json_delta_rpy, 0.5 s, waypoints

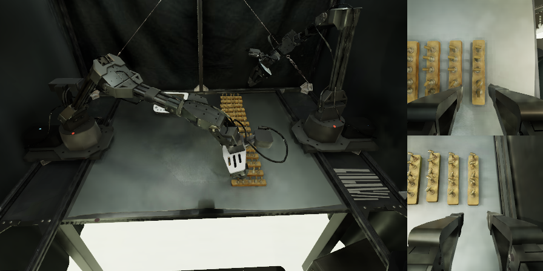R 363 -251 88, 2 64 -77, 100 -3 0, 27. L -213 -112 59, 6 -42 -91, -100 2 -8, 32. Camera -696 24 588, 79 -3 -62, -4 -100 -1

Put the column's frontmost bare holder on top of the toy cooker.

{"right": {"position": {"x": 0.1, "y": 0.0, "z": 0.6}, "rotation": {"roll": 0.0, "pitch": -0.1, "yaw": 0.0}, "grip": 0.49}, "left": {"position": {"x": -3.7, "y": -15.3, "z": -0.6}, "rotation": {"roll": -1.3, "pitch": 4.7, "yaw": 0.0}}}
